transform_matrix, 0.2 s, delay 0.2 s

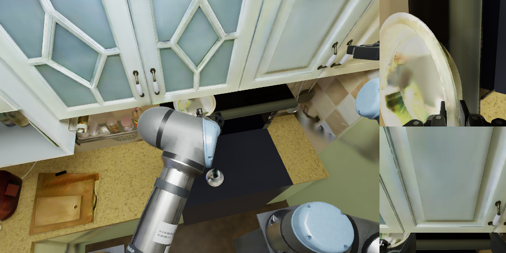R 377 -526 1195, 84 2 -55, 1 -100 -1, 88. L 647 -157 580, 70 0 -71, -71 0 -70, 20. Camera -2 26 1561, 52 -11 -85, -20 -98 0
right matrix: 0.548 0.013 0.837 0.377 -0.004 -1.000 0.018 -0.526 0.837 -0.013 -0.547 1.195; gripper: 0.088
left matrix: 0.005 -0.713 0.701 0.647 -1.000 -0.005 0.003 -0.157 0.001 -0.701 -0.713 0.580; gripper: 0.020

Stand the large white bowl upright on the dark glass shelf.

left matrix: 0.002 -0.713 0.701 0.649 -1.000 -0.003 0.000 -0.158 0.002 -0.701 -0.713 0.564; gripper: 0.000
